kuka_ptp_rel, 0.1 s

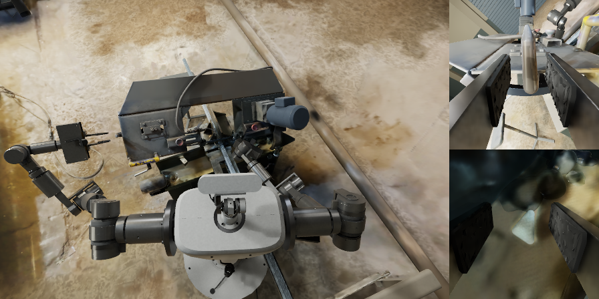R joints 134 -103 -123 -47 -31 75 74, 621 -209 473, 60 -43 -67, -58 -81 0, 48. L joints -114 -54 52 -95 -111 113 90, 430 522 920, 30 -93 -21, -72 -8 -69, 28. Camera -172 23 1875, 48 -2 -88, -4 -100 0

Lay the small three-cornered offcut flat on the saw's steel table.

R: PTP_REL {A1 -0.05, A2 0.04, A3 -0.06, A4 0.10, A5 -0.05, A6 -0.06, A7 -0.20}
R: GRIP(45.8)
L: GRIP(27.1)
